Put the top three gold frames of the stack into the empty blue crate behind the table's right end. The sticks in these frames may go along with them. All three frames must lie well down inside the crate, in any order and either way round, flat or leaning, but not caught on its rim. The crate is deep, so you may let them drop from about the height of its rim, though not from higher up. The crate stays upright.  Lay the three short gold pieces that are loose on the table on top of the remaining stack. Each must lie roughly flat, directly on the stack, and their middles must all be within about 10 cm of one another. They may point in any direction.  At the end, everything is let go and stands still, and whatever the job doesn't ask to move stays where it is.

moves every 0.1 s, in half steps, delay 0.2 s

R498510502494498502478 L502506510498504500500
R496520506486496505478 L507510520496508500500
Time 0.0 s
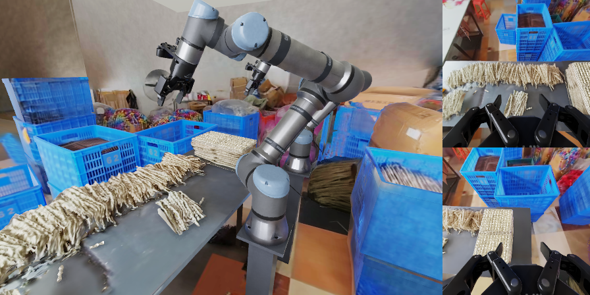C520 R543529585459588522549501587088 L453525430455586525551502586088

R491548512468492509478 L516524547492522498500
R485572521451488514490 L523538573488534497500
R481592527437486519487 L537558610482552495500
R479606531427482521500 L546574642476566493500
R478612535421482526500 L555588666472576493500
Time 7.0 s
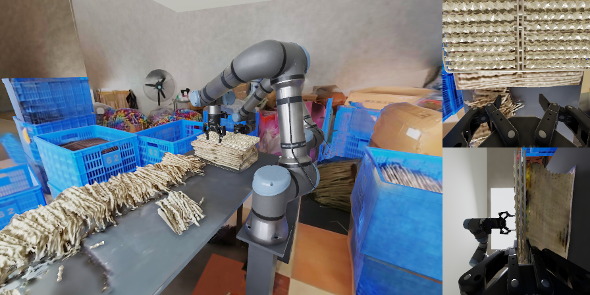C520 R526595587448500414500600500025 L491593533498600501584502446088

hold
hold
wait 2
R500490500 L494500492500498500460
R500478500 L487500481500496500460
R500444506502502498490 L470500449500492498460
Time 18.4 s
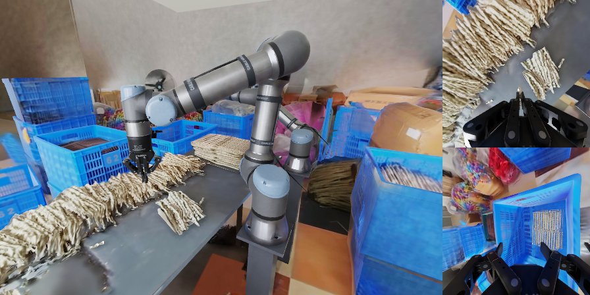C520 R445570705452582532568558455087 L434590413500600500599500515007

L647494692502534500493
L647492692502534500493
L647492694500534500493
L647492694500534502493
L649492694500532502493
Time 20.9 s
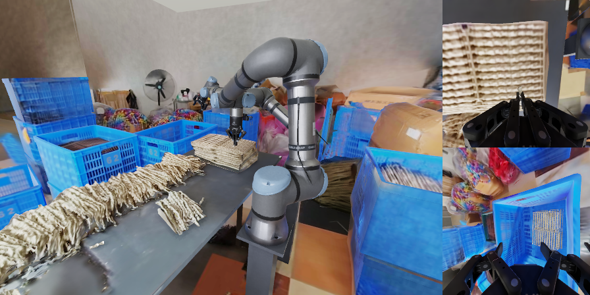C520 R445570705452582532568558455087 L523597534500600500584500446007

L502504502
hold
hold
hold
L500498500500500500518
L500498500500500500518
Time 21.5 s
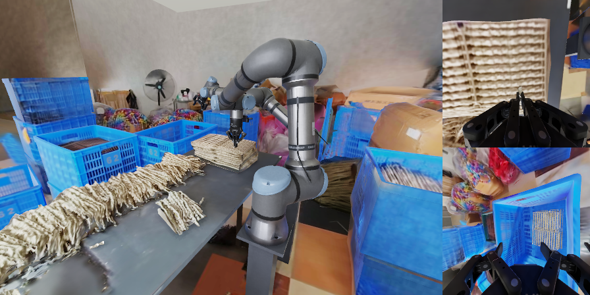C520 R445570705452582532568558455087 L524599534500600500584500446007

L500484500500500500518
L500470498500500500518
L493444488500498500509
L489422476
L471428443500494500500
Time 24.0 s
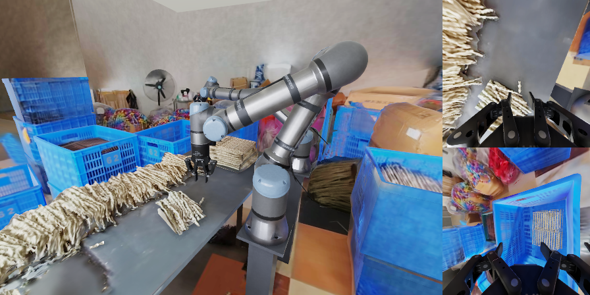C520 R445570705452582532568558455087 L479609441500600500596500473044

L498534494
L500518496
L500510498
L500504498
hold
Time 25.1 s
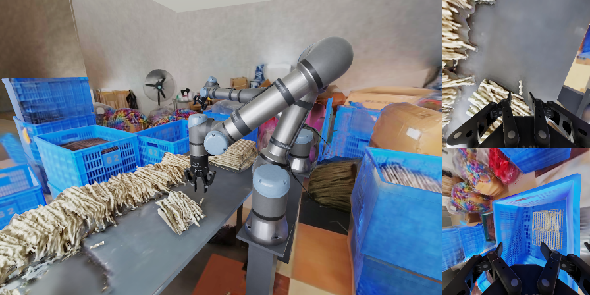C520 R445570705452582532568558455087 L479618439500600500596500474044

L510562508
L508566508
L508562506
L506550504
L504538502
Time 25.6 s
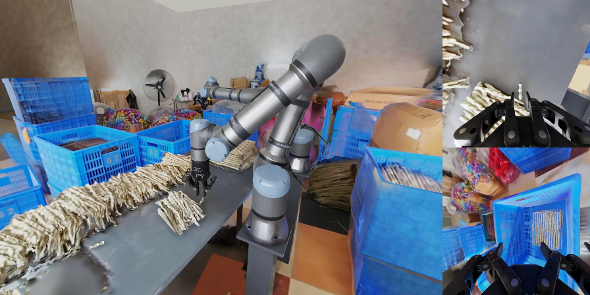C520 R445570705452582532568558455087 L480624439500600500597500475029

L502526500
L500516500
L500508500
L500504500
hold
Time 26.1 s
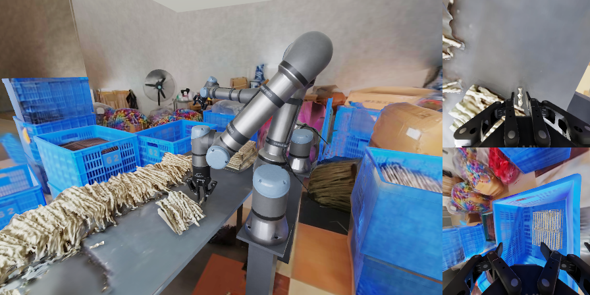C520 R445570705452582532568558455087 L480630440500600500597500475029

hold
L500502500498498500470
L500502500498498500470
L500500500498498500470
hold
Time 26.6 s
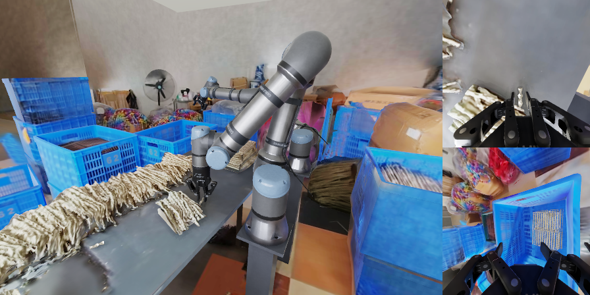C520 R445570705452582532568558455087 L480630440500600500597500475029

L500498502500500500483
L500498502500500500493
L500500500500500500493
L500500500500500500493
L500488500
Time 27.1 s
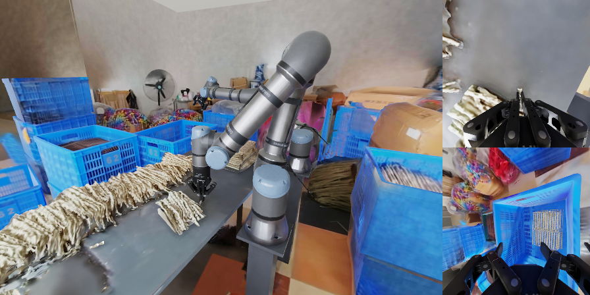C520 R445570705452582532568558455087 L480630440500600499597500475007

L500476500
L500440500
L500408500
L502362506
L504328510502502500494
L516318537502504500493
L527318561500506500493
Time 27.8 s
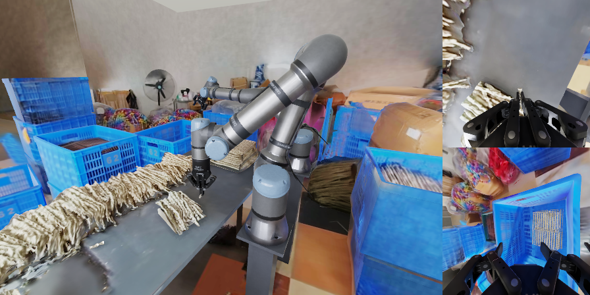C520 R445570705452582532568558455087 L480620440500600499597500475007

L545348604500510500493
L558378640500514500493
L570416671500516500493
L579444693500518500493
L583466705500520500493
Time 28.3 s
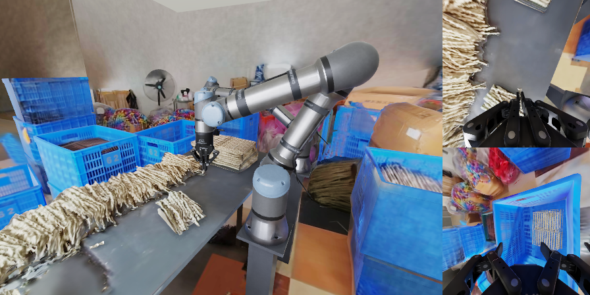C520 R445570705452582532568558455087 L484596451500600500596500472007

L587478712500520500493
L588484716500520500493
L588488718500520500493
L588488718500520500493
L588490718500520500493
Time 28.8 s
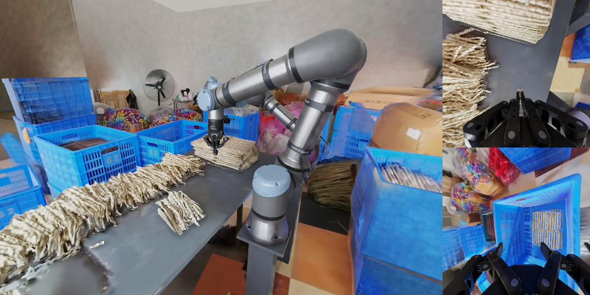C520 R445570705452582532568558455087 L496589482500600500593500462007

L588490718500520500493
L588490716500520500493
L581498701500520500493
L576504685500518498493
L561530649500514498493
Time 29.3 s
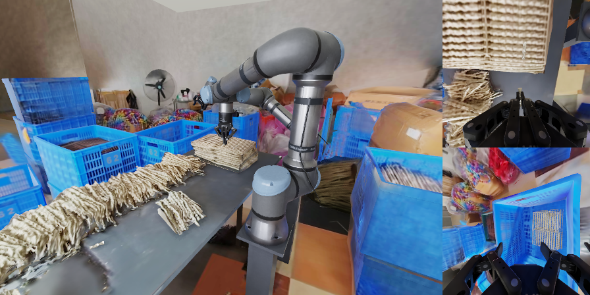C520 R445570705452582532568558455087 L508587514500600500588500453007

L549554618500512498493
L534566579500508500493
L520568549
L511560528
L505548514
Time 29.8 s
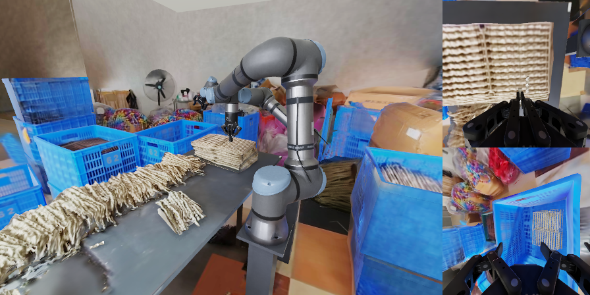C520 R445570705452582532568558455087 L517592535500600500584500446007

L502536506
L502524502
L502514500
L500508500
L500506498
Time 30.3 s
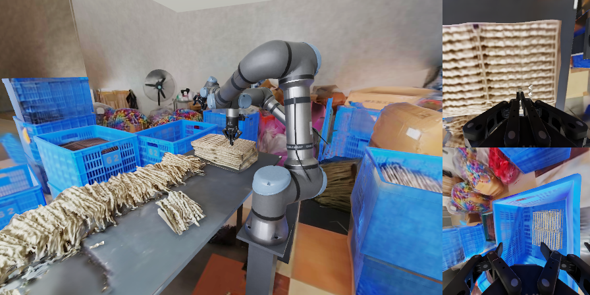C520 R445570705452582532568558455087 L518598538500600500584500446007

L500504498
L500504498
hold
hold
hold
hold
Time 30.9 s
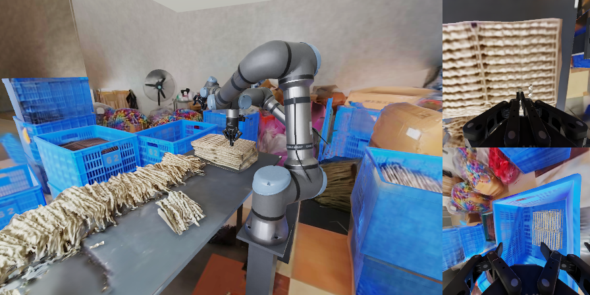C520 R445570705452582532568558455087 L518599538500600500584500446007

hold
L500498500500500500518
L500498500500500500518
L500486500500500500518
L500472500500500500518
L492446492500500500509
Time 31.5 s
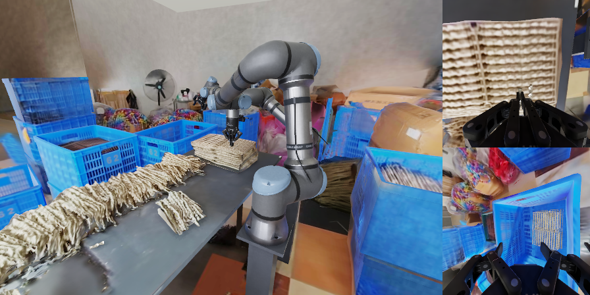C520 R445570705452582532568558455087 L518599538500600500584500446011

L485422483
L464428454502504500500
L445438426
L417460388502508500519
L398480356500510500519
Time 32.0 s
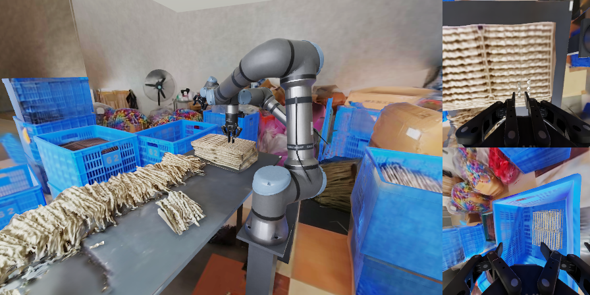C520 R445570705452582532568558455087 L516592536500600500584500445025

L383494335500512500519
L374502321500512500519
L368506316500512500507
L366510312500512500500
L365510310500512500500
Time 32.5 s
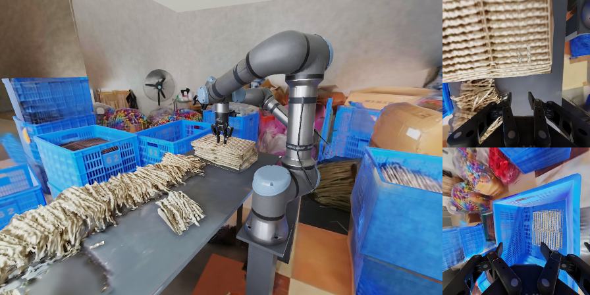C520 R445570705452582532568558455087 L500589515500600500581500441044

L365510310500514500500
L365510310500514500500
L365510310500514500500
L365510310500514500500
L365510310500512500500
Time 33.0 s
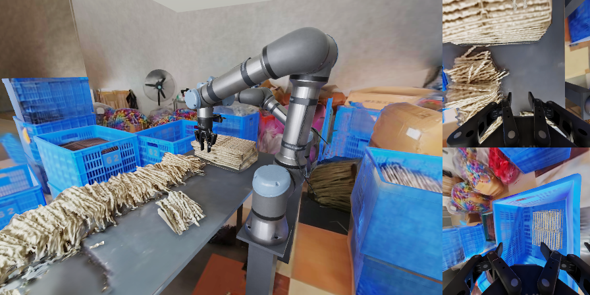C520 R445570705452582532568558455087 L480590486500600500577500436044

L365510310500512500500
L365510308500512500500
L363510308500512500500
L363510308500514500500
L363510308500514500500
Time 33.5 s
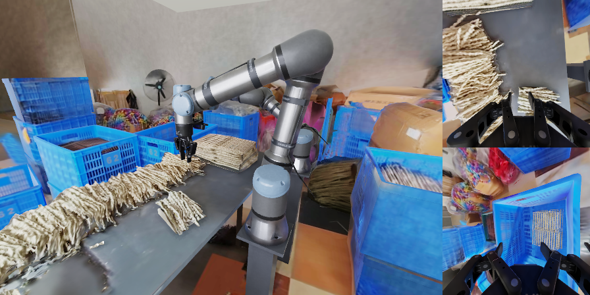C520 R445570705452582532568558455087 L461591461500600500573500431044

L363510308500514500500
L361510308502512500500
L361510308502512500500
L361510308500512500500
L361510308500512502500
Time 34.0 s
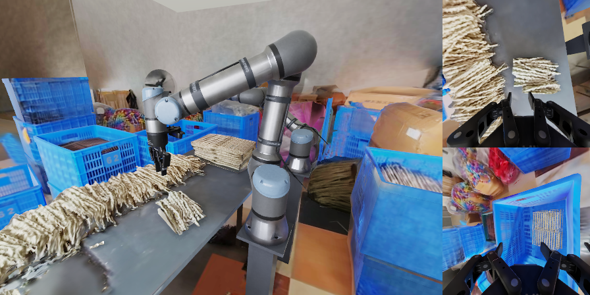C520 R445570705452582532568558455087 L438593429501600500567499426044

L361510308500514502500
L361510306500514502500
L368526314500514500500
L372540321500512500500
L393574351500510500500
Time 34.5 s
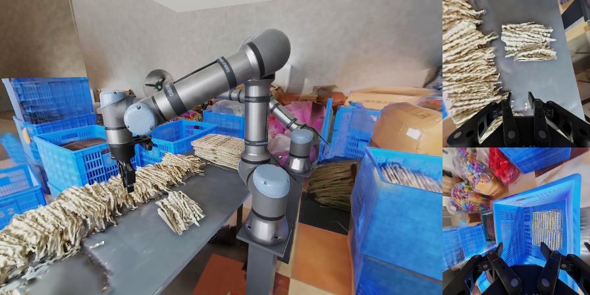C520 R445570705452582532568558455087 L417595401500600500562500422044

L410602376500508500500
L438616413
L459620442
L476602465
L487582483
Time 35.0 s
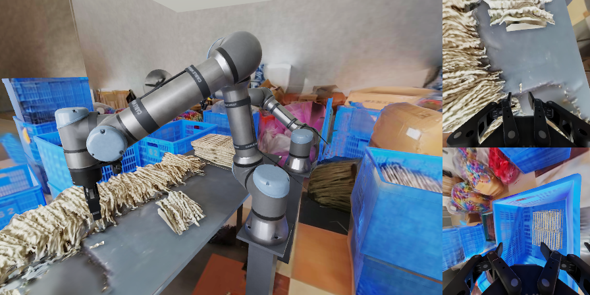C520 R445570705452582532568558455087 L402606380500600500558500419044

L494554492
L498534496
L500518498
L500510500
L500504500
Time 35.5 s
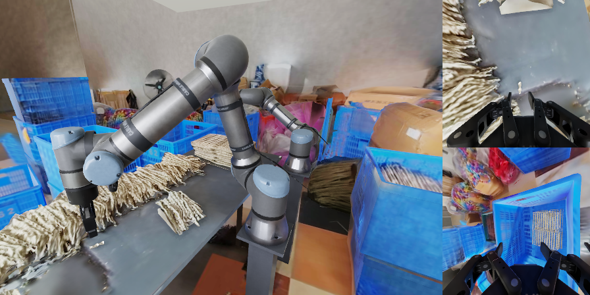C520 R445570705452582532568558455087 L400617377500600500557500418044

hold
hold
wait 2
L506510502500504500482
L510518506500508500482
L516542507500510500482
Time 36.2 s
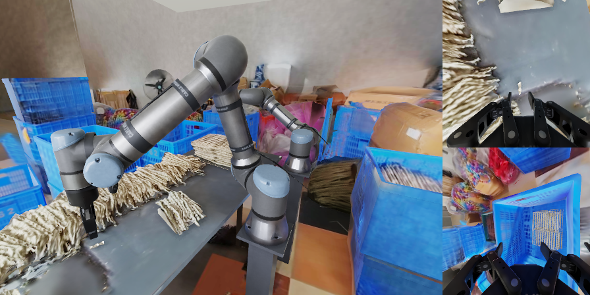C520 R445570705452582532568558455087 L400618376500600500557500418044

L518562507500512500490
L514564507500510500494
L510562506500508500500
L506550504
L504540502
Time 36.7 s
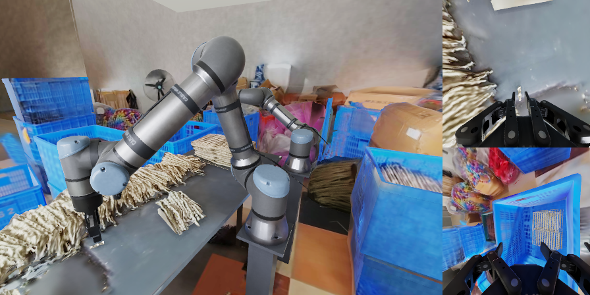C520 R445570705452582532568558455087 L402625377500600500554500416025

L502526502
L500516502
L500508500
hold
hold
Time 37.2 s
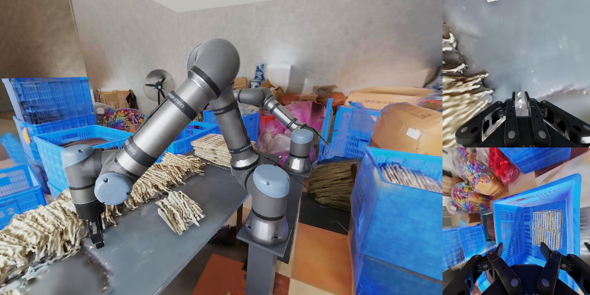C520 R445570705452582532568558455087 L402630377500600500552500415025

hold
L500500500500500500474
L500500500500500500474
L500500500500500500475
hold
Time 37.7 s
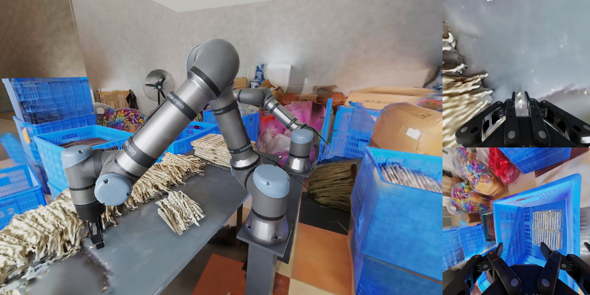C520 R445570705452582532568558455087 L402630377500600500552500415025

L500500500500500500487
L500500500500500500493
L500500500500500500493
L500488500500500500493
L500474500
L500436500
L498398500
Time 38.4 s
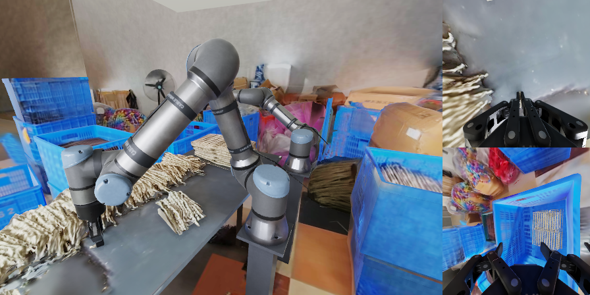C520 R445570705452582532568558455087 L402630378500600500552500415007

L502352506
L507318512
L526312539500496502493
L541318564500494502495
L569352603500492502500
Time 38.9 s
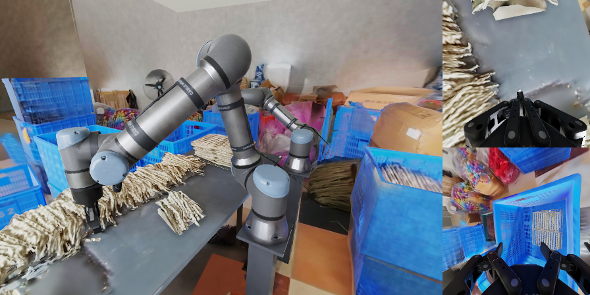C520 R445570705452582532568558455087 L403615378501600500552500415002

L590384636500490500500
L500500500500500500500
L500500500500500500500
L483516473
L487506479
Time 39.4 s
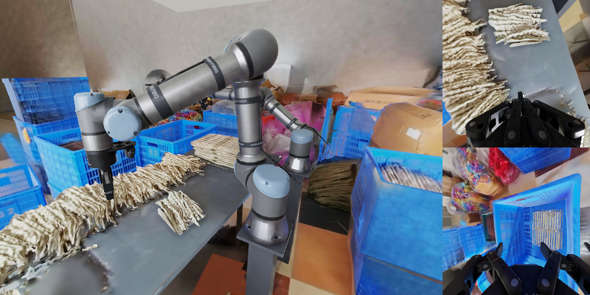C520 R445570705452582532568558455087 L410596389500600500555500416000

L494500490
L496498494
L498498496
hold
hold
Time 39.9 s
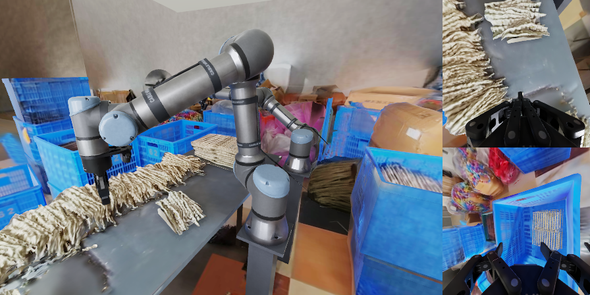C520 R445570705452582532568558455087 L408597386500600500554500416000

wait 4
L492502492500502500540
L485504485500506500540
L464518462500514500540
L445532442500520500540
L437562431500524500531
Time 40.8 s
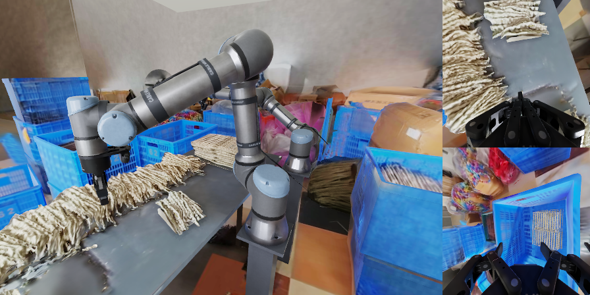C520 R445570705452582532568558455087 L407597385500600500553500415006

L433590425500526500517
L445604438500522500500
L460612454500516500500
L475596473500510500500
L487578485
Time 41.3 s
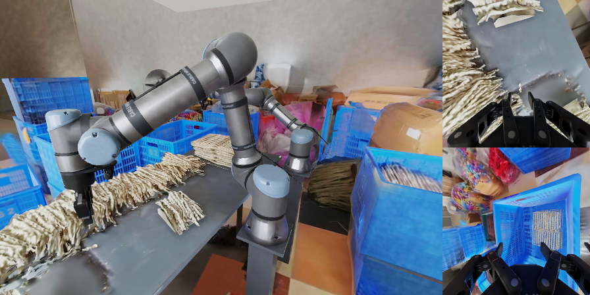C520 R445570705452582532568558455087 L399605377500600500544500410043

L496554494
L500534498
L502520500
L502510500
L502506500
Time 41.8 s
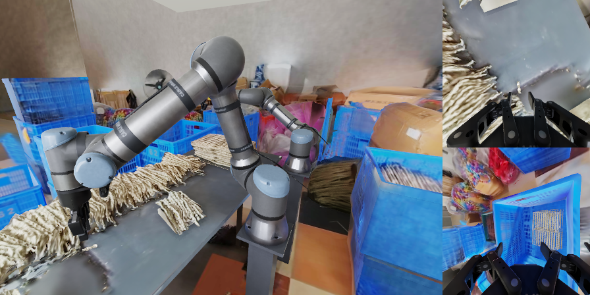C520 R445570705452582532568558455087 L396617373499600500540500408044

hold
hold
hold
hold
hold
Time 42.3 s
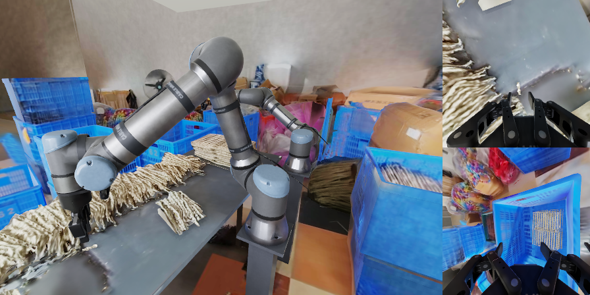C520 R445570705452582532568558455087 L396618373500600500540500408044

hold
hold
L498496500
L498496500
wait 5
L500512502500498500486
L500524502500498500486
L500546502500496498486
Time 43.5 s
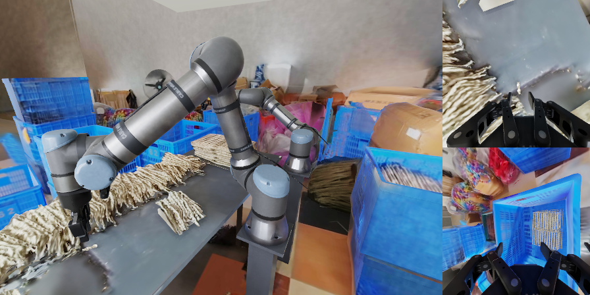C520 R445570705452582532568558455087 L396618373500600500540500409044

L502568502500494498490
L504570502
L504566502
L504554502
L504544500
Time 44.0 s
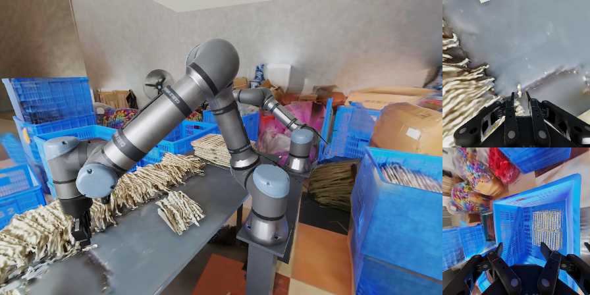C520 R445570705452582532568558455087 L396624373500600500542500409029

L502530500
L502520500
L502514500
L502508500
L502506500
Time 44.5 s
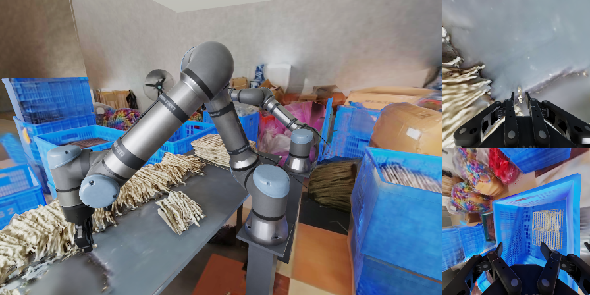C520 R445570705452582532568558455087 L396630374500600500543500410029

L502506500
L502504500502500500470
L502502500500500500470
L502500500500500500470
hold
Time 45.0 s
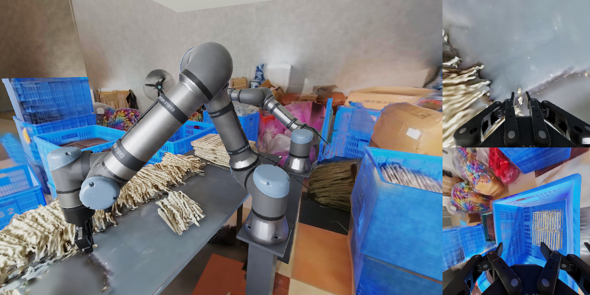C520 R445570705452582532568558455087 L396631374500600500543500410029

L502496500500500500483
L502494500500500500493
L500494500500500500493
L500494500500500500493
L500494500
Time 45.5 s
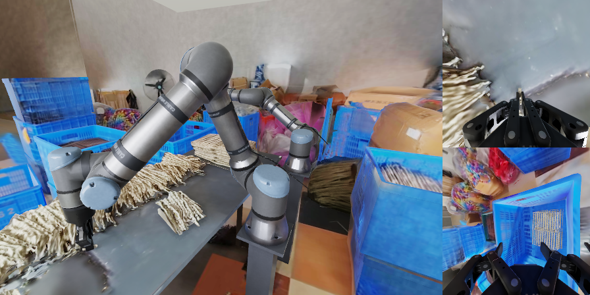C520 R445570705452582532568558455087 L396631374500600500543500410008

L498494500
L498496500
hold
hold
hold
hold
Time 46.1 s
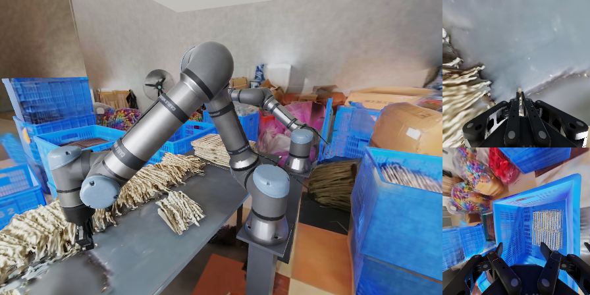C520 R445570705452582532568558455087 L396630374500600500543500410008

hold
L500488500
L500476500
L500440500
L500408500
L504364506
L509330512
L526322535500498500492
L541324556500494500492
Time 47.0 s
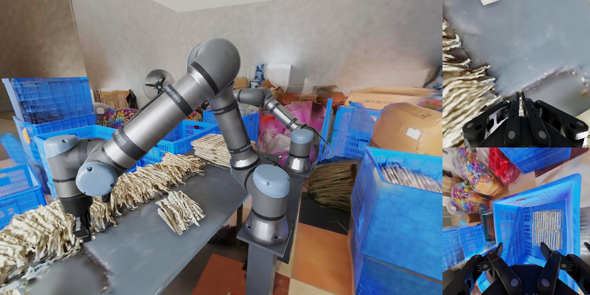C520 R445570705452582532568558455087 L396620374500600500543500410008

L566356595500490500492
L588386626500488500492
L607424653500486500492
L622454671500484498492
L630474680500484498492
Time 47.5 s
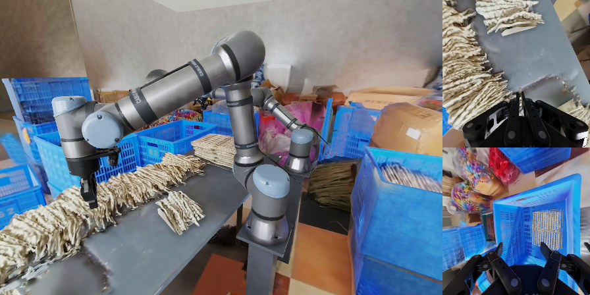C520 R445570705452582532568558455087 L403596384500600500546500411008

L634486686500482498492
L636492688500482500492
L636494688500482500492
L636496688500482500492
L636496688500482500492
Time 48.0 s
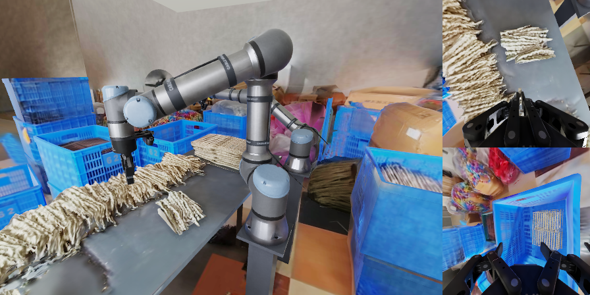C520 R445570705452582532568558455087 L421591411500600500554500416008

L636496688500482500492
L636496688500482500492
L636496688500482500492
L636496688500482498492
L636496688500482498492
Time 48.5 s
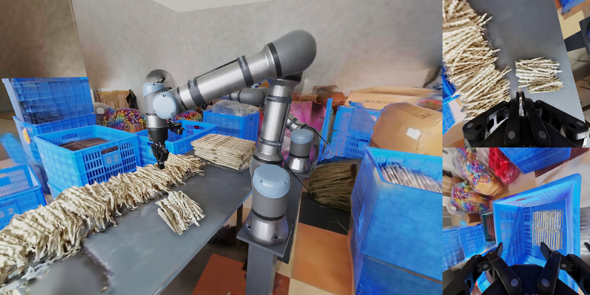C520 R445570705452582532568558455087 L441590440500600500561500421008

L636496688500482498492
L637494690500482500492
L637494690500482500492
L637494690500482500492
L637496690500482500492
